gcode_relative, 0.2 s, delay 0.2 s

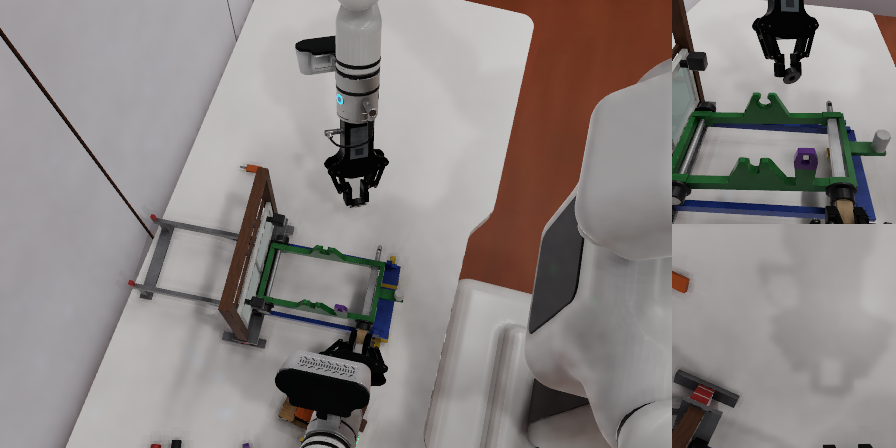R 314 -132 65, -15 46 -88, -85 -51 -13, 19. L 247 79 69, 1 -75 -66, -99 -7 7, 13. Camera 227 260 949, 11 -36 -93, -96 -29 0

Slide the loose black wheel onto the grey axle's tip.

T1 G91 G1 X-12.7 Y5.6 Z1.7 A3.0 B3.5 C-6.3 S0.0
T2 G91 G1 X0.0 Y0.0 Z0.0 A0.0 B0.0 C0.0 S0.0
